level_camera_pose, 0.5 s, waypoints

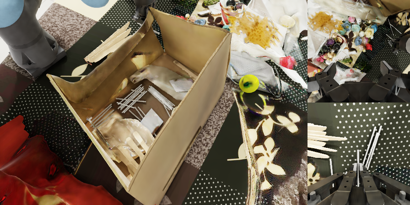R -31 577 618, 0 100 0, 54 0 84, 3. L 173 285 658, 1 100 -3, -99 0 -12, 85. Camera 615, 0 89 45, 100 0 0
R492644404500600500554500584003 L543571415501600497401500488085

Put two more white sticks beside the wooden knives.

R484645415500600500576500565000
